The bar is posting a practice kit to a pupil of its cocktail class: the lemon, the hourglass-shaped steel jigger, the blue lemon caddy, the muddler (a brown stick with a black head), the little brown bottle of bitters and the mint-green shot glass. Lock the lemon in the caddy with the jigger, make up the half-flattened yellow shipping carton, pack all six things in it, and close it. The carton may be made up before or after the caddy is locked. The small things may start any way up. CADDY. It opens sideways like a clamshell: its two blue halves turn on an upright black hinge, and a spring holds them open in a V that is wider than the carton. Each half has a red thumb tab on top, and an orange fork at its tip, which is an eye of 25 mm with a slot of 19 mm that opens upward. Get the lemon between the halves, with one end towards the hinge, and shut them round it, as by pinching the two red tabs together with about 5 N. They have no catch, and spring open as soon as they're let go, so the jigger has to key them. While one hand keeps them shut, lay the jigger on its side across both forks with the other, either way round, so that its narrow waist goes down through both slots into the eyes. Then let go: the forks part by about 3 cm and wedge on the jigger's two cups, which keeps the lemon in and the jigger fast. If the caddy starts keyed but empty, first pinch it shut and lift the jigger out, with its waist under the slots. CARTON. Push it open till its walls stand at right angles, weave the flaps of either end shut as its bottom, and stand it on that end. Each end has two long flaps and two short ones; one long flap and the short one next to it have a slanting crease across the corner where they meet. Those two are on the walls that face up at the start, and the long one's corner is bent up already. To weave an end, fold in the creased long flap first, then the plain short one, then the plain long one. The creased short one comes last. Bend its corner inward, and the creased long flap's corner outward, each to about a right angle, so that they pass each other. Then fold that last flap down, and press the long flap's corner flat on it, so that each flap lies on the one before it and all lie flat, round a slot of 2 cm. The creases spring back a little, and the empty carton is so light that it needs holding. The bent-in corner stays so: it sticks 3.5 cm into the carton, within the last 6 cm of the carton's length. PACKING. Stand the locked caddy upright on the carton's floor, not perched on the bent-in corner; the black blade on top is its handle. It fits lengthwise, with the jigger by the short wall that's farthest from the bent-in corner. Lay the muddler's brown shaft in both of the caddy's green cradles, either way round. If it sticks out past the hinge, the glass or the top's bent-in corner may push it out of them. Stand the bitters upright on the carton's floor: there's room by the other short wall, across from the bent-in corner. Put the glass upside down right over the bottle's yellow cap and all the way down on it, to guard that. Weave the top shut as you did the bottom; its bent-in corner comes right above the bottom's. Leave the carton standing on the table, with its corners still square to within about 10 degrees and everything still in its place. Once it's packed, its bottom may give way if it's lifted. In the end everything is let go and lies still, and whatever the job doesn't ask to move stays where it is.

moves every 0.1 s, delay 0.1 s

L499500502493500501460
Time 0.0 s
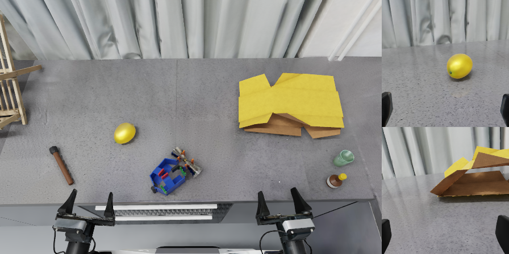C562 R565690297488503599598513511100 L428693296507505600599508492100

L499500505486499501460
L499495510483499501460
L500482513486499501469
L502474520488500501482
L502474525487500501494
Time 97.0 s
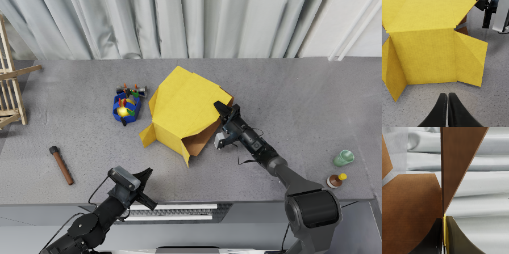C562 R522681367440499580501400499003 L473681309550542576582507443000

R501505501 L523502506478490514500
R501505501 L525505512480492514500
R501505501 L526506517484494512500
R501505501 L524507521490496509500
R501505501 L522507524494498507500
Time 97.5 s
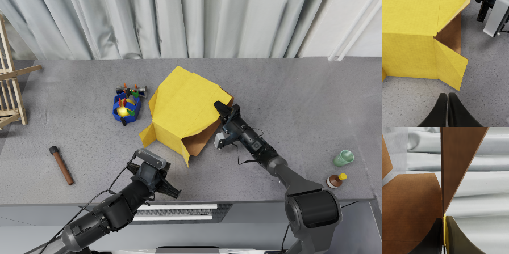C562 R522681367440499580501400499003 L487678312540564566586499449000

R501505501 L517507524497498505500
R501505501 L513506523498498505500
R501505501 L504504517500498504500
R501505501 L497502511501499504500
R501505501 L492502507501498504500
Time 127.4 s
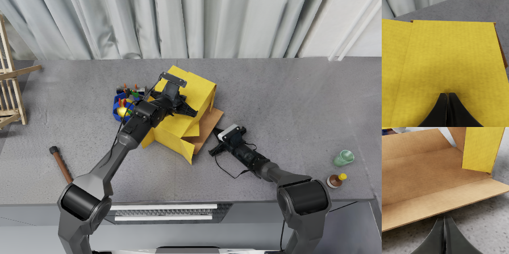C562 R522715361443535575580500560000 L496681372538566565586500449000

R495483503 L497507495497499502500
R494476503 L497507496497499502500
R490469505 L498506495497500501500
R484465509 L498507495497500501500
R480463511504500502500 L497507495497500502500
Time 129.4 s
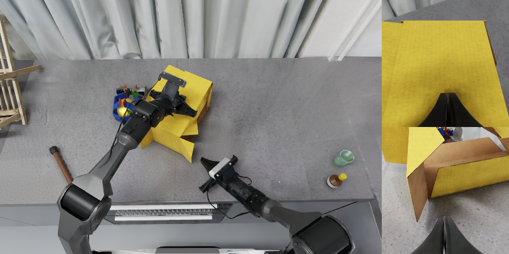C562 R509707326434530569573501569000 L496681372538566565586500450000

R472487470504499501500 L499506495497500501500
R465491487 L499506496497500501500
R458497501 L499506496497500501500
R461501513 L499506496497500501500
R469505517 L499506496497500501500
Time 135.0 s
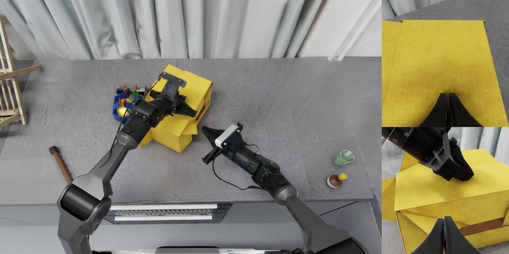C562 R510677341430521568570499572000 L496681372538566565586500450000

R497502510497503501500 L499506496
R491504516497503501500 L499506496
R487505520497502502500 L499506496
R486505520498501501500 L499506496497500501500
R487507513 L499506496
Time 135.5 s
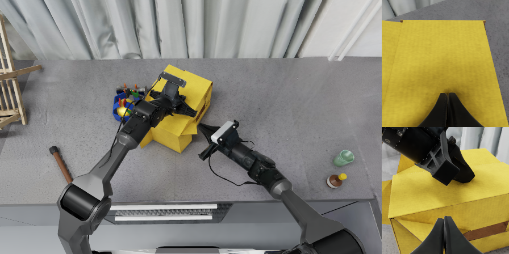C562 R507678345430521568570500572000 L496681372538566565586500450000

R488509507499500501500 L499506496
R491514499 L499506496497500501500
R493516494 L499506496
R494519491 L499506496
R493521490 L499506496
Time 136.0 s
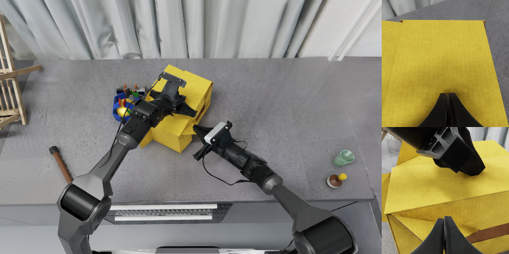C562 R504684346429522567569500573000 L496681372538566565586500450000

R490519492500500502500 L499506496
R487518494 L499506496
R482513498 L499506496
R479510501 L499506496
R481504502 L499506496
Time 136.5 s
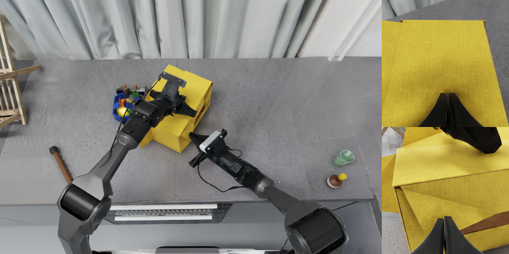C562 R500692343429521567569501573000 L495681372538566565586500450000

R483498504 L499506496
R487497502 L499506496
R491497501 L500506496
R501496494 L500506496
R508495488500500499500 L500505497
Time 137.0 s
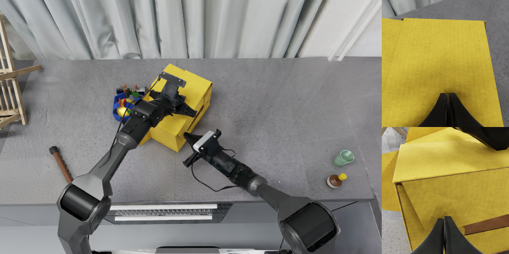C562 R496693344429521567569502572000 L495681372538566565586500450000

R519491481500503496500 L499500496497500502500
R527483478500506494500 L498494495496500503500
R529478478499508492500 L494477489497499503500
R529477480497510491500 L490459486499497503500
R538477482489515484500 L481452475503494502536
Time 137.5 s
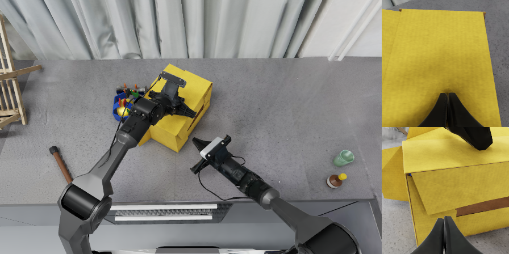C562 R505689337435527571573496568000 L494681369535573559586500450000

R548479484482520478500 L472444468508492501536
R549474486484519485500 L467448461512493499523
R546468488491517495500 L464457458514495498505
R540472488492512498500 L463469457512503496500
R537476488488510498500 L464475458510509493500
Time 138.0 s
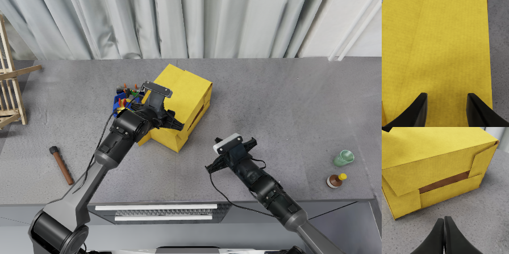C562 R524675332461548579587492548000 L480670348527574562590505456035

R532482488486508497500 L469480465509514491500
R527487487486506498500 L473483471508514489500
R522490489488505498500 L478485477510513487500
R519492490489504498500 L479486479512511486500
R515493492490503498500 L479487481515507485500
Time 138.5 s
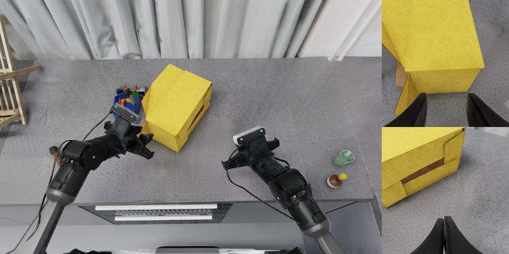C562 R535668328468560574591498541000 L468669332546568557580497440035

R513494493492503499500 L478487482517504485500
R508498496494501499500 L476490484520498488500
R504501498496500499500 L474494486522494490500
R501503499497500498500 L475503495520488498500
R500503499 L475510502517485505500
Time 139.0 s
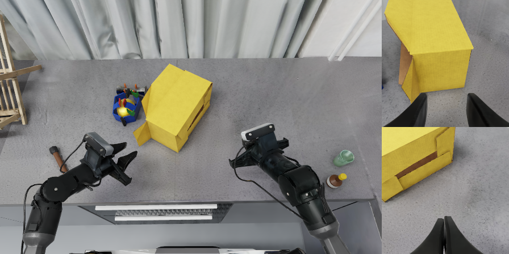C562 R539665326471564571592500538000 L457670319554546570578505437035

R500503499 L479510511511484507500
R500503499 L485509515507486508500
R500503499 L486508518505486508500
R499503500 L484508519506486508500
R499503500 L487516525517488508500
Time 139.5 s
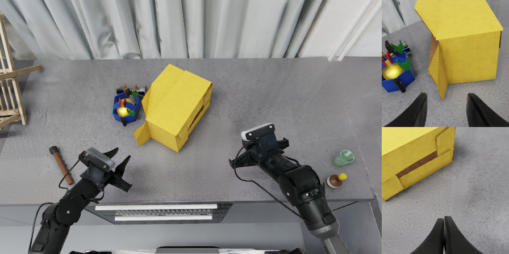C562 R539665326471565570592501538000 L451676320537545581584521450035

R500503500 L493524531528491508500
R500504500 L503519528525497505500
R500504500 L514506521519504500500
R500504500 L516499517513507496500
R500504500 L513501517510507494500
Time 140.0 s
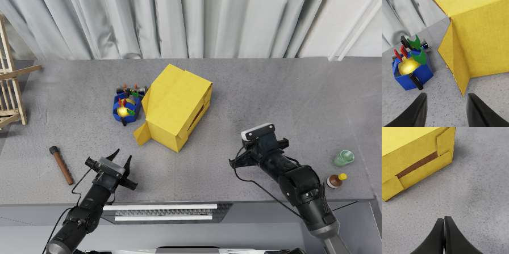C562 R539665326471565570592501538000 L449689326527532591584538461035

R500504500 L509503516507507492500
R500504500 L508503514505507490500
R499503500 L508504514503509486500
R499503501 L508507514501510483500
R499503501 L509506513498512481500
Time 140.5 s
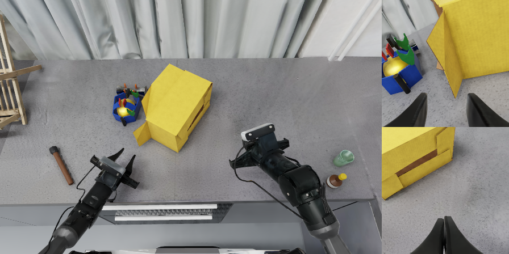C562 R539665325471565570592500538000 L450697330537529588584530454035

R499503501 L510504512497513479500
R499503501 L510501511496513480500
R499503501 L510496513497512481500
R499503501 L509492513498511482500
R499503501 L507491512498510483500
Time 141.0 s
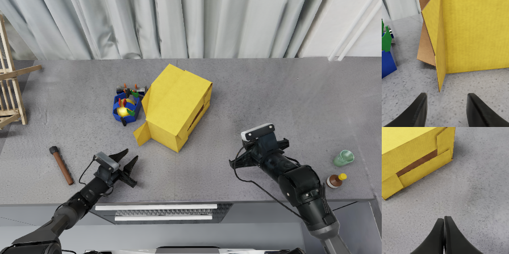C562 R539665325471565570592500538000 L452704332553530579581508442035

R500503501 L505489510501507487500
R500503501 L504487508503504490500
R500503501 L503486508504502493500
R500503501 L502485508504501494500
R500503501 L502485508504501494500
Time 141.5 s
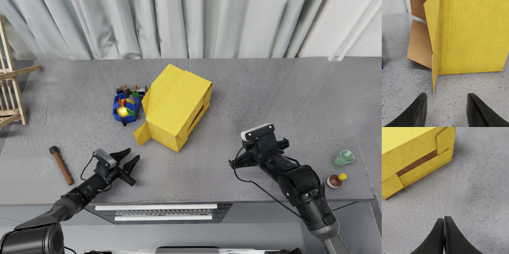C562 R539665325471566570592500538000 L453705332561529574578499437035

R500503501 L501486508505501494500
R500502501 L501486508505501494500
L501486508505501494500
L502486508505501495500
L502486508505501495500
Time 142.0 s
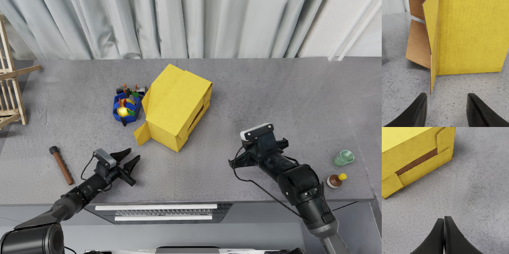C562 R539666326471566569592500538000 L454705332561528574577498437035

L501486508505501495500
L500486508505500495500
L501486508505500495500
L501486508505500495500
L500486509505500495500
L500486509505500495500
L500486509505500495500
L500486509505500495500
L500486509505500495500
L500488507504500495500
L500491504503500496500
L500495502
L500496502
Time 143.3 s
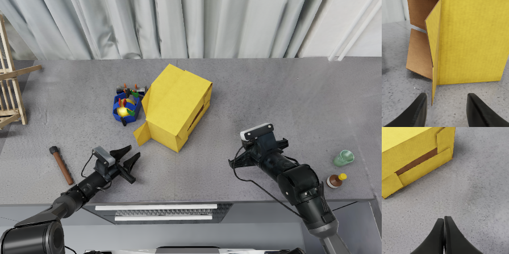C562 R539666326471566569592500538000 L454702334563524574577498436035

L500497502
L499497502
L498491506503499499500
L497485510505499500500
L497487515505501500500
L496492519503503500500
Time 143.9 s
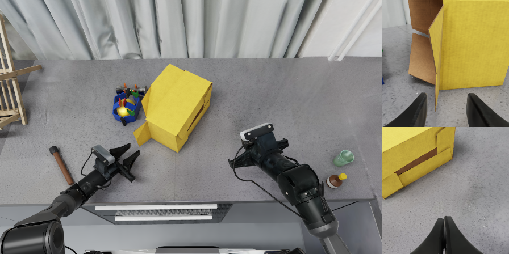C562 R539666326471566569592500538000 L454699337563521575577500436035

L503497519502503499500
L510500515
L514500512
L513498511
L510497510
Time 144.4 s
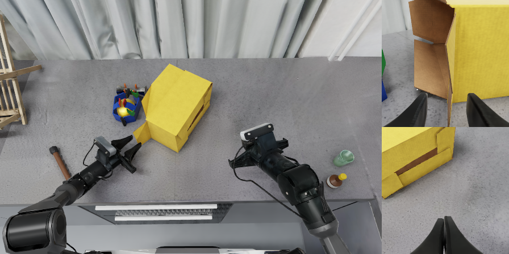C562 R539666326471566569592500538000 L455700343565520573575501434035

L508498509
L507498507
L507498507
L507497507
L506497506
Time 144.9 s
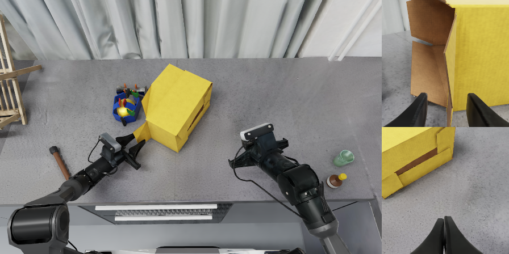C562 R539666326471566569592500538000 L458701346565520573575500434035

L504496505502500500470
L503496503502500500470
L502495502502500500479
L503495501
L502494501
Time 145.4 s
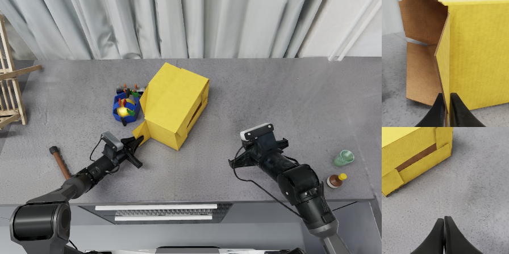C562 R539666326471566569592500538000 L459701347565521573575501434003

L502494501
L502494501
L502494501
L502494501
L502495501
L501495500
L501495500
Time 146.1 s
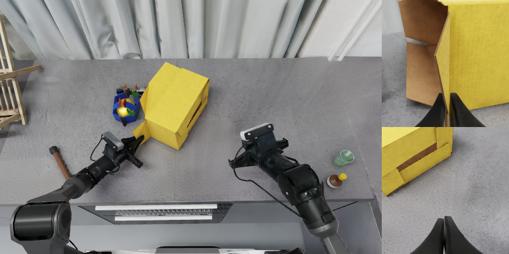C562 R539666326471566569592500538000 L459701347564521574575501434003

L500495500
L500495500
L501495500
L501495500
L500495500
L500495500
L500495500
L500495500
L500495500
L500495500
L500496500
L500496500
L500497500
L500497500
L500498500
L500498500
L500498500
L500498500
L500498500
L500498500
L499492501503501507498
L497487501506501515498
L496483501508500520498
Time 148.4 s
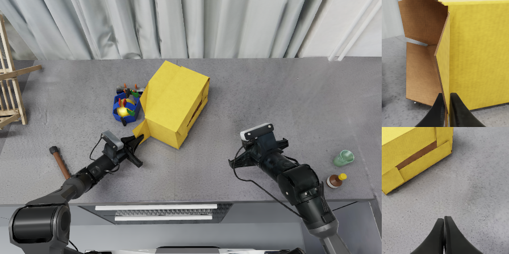C562 R539666326471566569592500538000 L459697347564521574574508434003

L496483500509500523498
L498484499510500523498
L499485498510501523498
L500488496511501523498
L500489496510500523498
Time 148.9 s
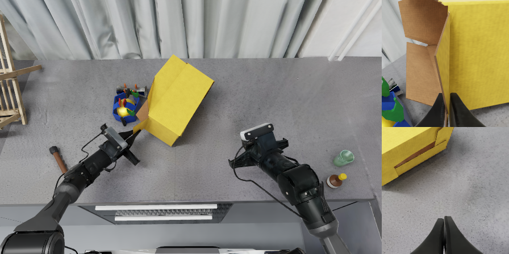C562 R539666326471566569592500538000 L458689347559526577567537436003

L500492495510500524498
L500493495510500523498
L501496494511500523498
L501498494511499523498
L502501492511499523498
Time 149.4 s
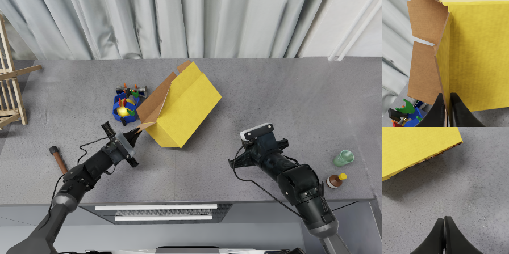C562 R539666326471566569592500538000 L461681343555528579547568444003

L500505491509499522498
L501510490509499521498
L502513489509499521498
L503515489509500521498
L503516488508500520498
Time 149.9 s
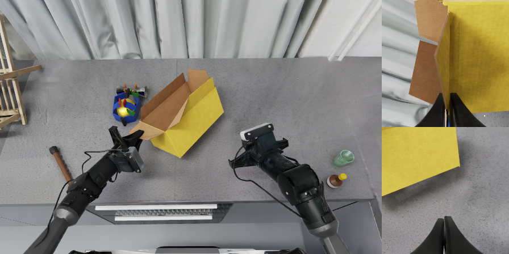C562 R539666326471566569592500538000 L465677338551525583522589460003

L504517490506500517498
L505517491505500514498
L506517493504499512498
L506517493504500511498
R487496504501496501500 L507517493504500511498
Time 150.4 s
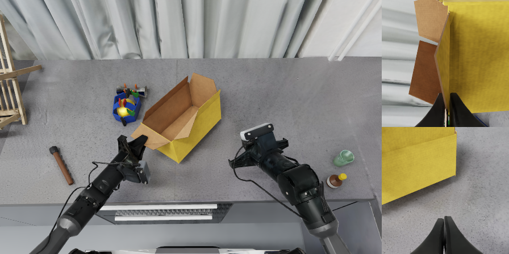C562 R539666326471566569592500538000 L467678334548521585504596473003

R474491508501493501500 L509517492504500512498
R457486513501488501500 L511517491505500512498
R446482516502485501500 L512517490505500512498
R436482518502483501500 L513517490505501512498
R430483519502482502500 L514518491505501512498
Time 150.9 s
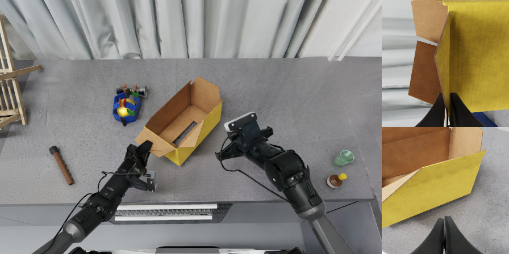C562 R526663332464566566588500548000 L471680330545520587491598482003

R430489518502482502500 L511516494503502510498
R432494517502482502500 L508514497501502507498
R440497514502484502500 L506513499499502505498
R447497511503485503500 L506513499499503504498
R455495507503488504500 L506514499499503504498
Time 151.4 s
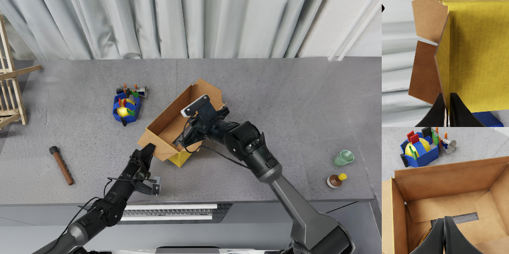C562 R496665343449567554573500568000 L473681329543518589486598487003

R460492505504489504500 L506514498498503504498
R465488504505491505500 L506513498498503505498
R469486502505492505500 L507513498498503505498
R480482498505494505500 L507513498498503505498
R489478494505496505500 L507513498498503504498
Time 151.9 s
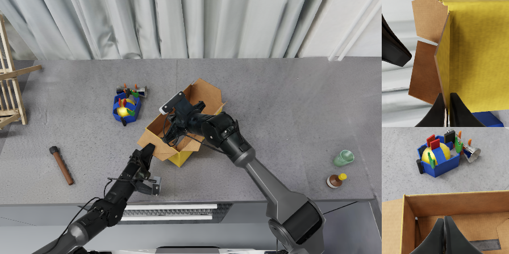C562 R484671347444567548566501575000 L473681329542517589486598488003

R495475492504498505500 L507513498498503504498
R497473491504498505500 L507513498498503504498
R497473490504498505500 L507513498498504504498
R498475490504498505500 L507513498499504504498
R498476490503498505500 L506513499498503504498
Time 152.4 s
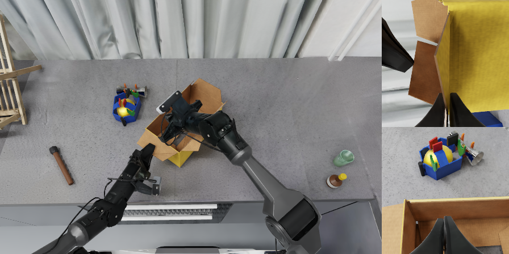C562 R482671348443566548565500576000 L473681329542518589486598487003

R498476490503499505500 L506513499498503505498
R498476490503499505500 L506513499498503505498
R498476490503499505500 L506513499499503505498
R499476490504499505500 L506513499498503505498
R499476490504499505500 L506513499498503505498
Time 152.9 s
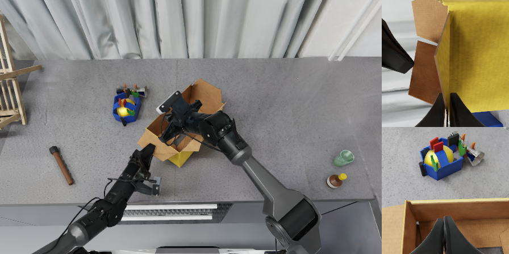C562 R482671348443566548564500577000 L473681329543517589486598488003

R498476490503499505500 L506513499498503505498
R499476490503499505500 L506513499498503504498
R499476490503499504500 L506513499498503504498
R499476490503499504500 L506513499498503504498
R499476490503499505500 L506513499498503504498
R499476489503498504500 L506513499498503504498
R499476490503498504500 L506513499498503504498
R499476490503499504500 L506513499498503504498
R499477489503499504500 L506513499498503504498
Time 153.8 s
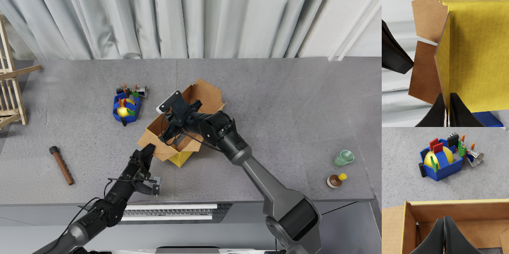C562 R482671348442566548564500576000 L473681329543518589485598488003

R499477489503499504500 L505511499498503504498
R499477489503498504500 L503508499499502503498
R499477490503499504500 L502506499
R499477490503499504500 L501505499
R499477490503499504500 L500504499
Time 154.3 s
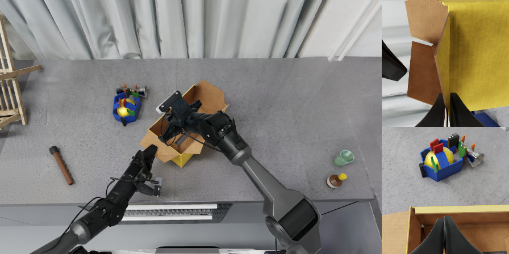C562 R482671348442566548564500577000 L474683329544519588483598487003

R499477490503499504500 L500504499
R499477490503499504500 L500504499
R499477490503499504500 L500503499
R499477490503499504500 L500503499
R499477490503499504500 L501503499
R498474488504498505500 L501503499
R497474487504497505500 L500503499
R499491493503498504500 L501503499
R501509499 L501503499
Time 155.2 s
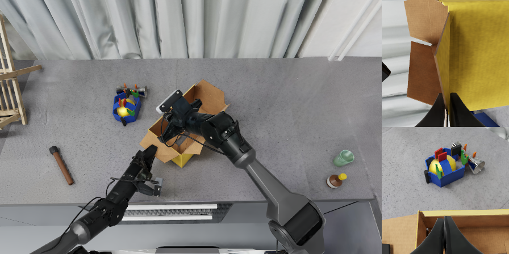C562 R482665346439562549563500577000 L474684329544519588483598487003

R502521503501500501500 L500503499
R505525507 L501503499
R502514510501502501500 L501503499
R497503513502502502500 L501503499
R490491514 L501503499
